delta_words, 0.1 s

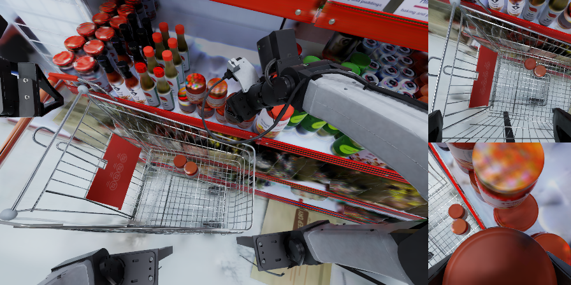R 85 414 332, -36 82 44, 74 -3 67, 63. L -282 242 189, -4 87 49, 100 1 7, 87. Camera 562, 5 89 45, 100 -5 0

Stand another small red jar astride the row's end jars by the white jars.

R right 12 up 27 away 21 tipaway 2 cw 1 tipleft 1 close 23 L right 0 close 1
